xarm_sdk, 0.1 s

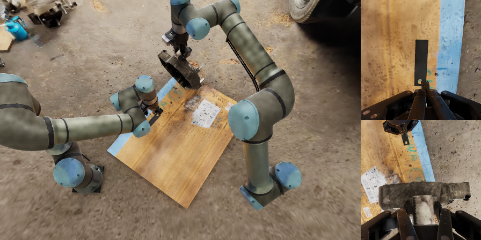R 565 1 328, 1 0 -100, 77 64 1, 49. L 361 141 101, 7 -2 -100, 56 83 2, 0. Camera -142 3 1117, 41 -1 -91, 1 -100 1
right.set_servo_cartesian([565.0, 0.9, 328.0, 179.6, 0.2, 129.9])
right.set_gripper_position(480)
left.set_servo_cartesian([360.7, 140.6, 100.5, 178.7, 4.0, 145.8])
left.set_gripper_position(3)

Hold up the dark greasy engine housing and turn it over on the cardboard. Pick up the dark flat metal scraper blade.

right.set_servo_cartesian([564.1, 0.1, 325.9, 180.0, 0.1, 130.0])
right.set_gripper_position(113)
left.set_servo_cartesian([360.6, 140.6, 100.4, 178.7, 4.0, 145.8])
left.set_gripper_position(395)
